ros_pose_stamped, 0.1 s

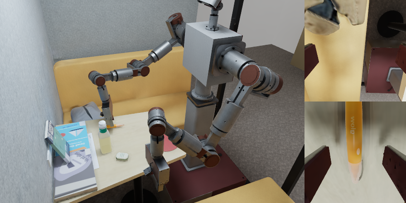R 565 -117 47, -12 5 -99, -20 -98 -3, 56. L 473 435 117, 1 1 -100, 4 -100 -1, 84. Camera 698 1011 958, -28 -78 -56, -94 34 0
right_pose: {position: {x: 0.5654, y: -0.1165, z: 0.0468}, orientation: {x: -0.993, y: 0.101, z: 0.062, w: 0.019}}
right_gripper: {position: 0.0556}
left_pose: {position: {x: 0.4728, y: 0.4346, z: 0.1169}, orientation: {x: -1.000, y: -0.018, z: -0.004, w: 0.003}}
left_gripper: {position: 0.0840}

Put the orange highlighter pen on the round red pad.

right_pose: {position: {x: 0.5624, y: -0.1134, z: 0.0263}, orientation: {x: -0.993, y: 0.101, z: 0.064, w: 0.022}}
right_gripper: {position: 0.0522}
